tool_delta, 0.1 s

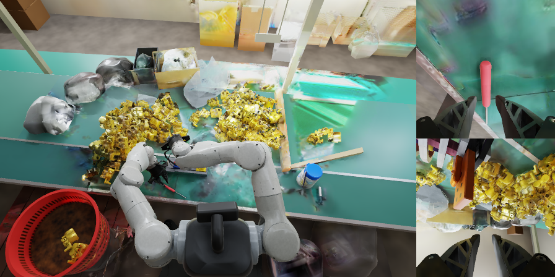R -197 981 657, -35 53 77, -90 2 -43, 18. L -259 1264 503, 38 86 -34, 49 13 86, 24. Camera 1310, -1 84 54, 100 1 0

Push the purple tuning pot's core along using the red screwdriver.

R500500500500500500499 L503499523501500500501
